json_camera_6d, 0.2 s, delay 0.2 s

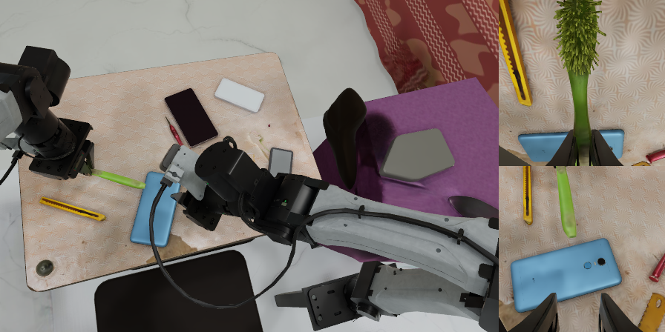R -120 43 617, -74 -3 67, 39 -83 40, 29. L -304 5 652, 6 44 90, 23 -88 41, 11. Camera 728, 14 -36 -92
{"right": {"position": [-0.120, 0.043, 0.617], "rotation": [-0.545, -0.556, -0.628, 0.392, -0.831, 0.395], "gripper": 0.029}, "left": {"position": [-0.304, 0.005, 0.652], "rotation": [-0.971, -0.185, 0.153, 0.233, -0.881, 0.412], "gripper": 0.011}}

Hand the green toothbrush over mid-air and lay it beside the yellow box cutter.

{"right": {"position": [-0.120, -0.026, 0.694], "rotation": [-0.320, -0.827, -0.463, 0.813, -0.490, 0.315], "gripper": 0.028}, "left": {"position": [-0.357, 0.008, 0.685], "rotation": [-0.964, -0.207, 0.167, 0.259, -0.875, 0.409], "gripper": 0.000}}
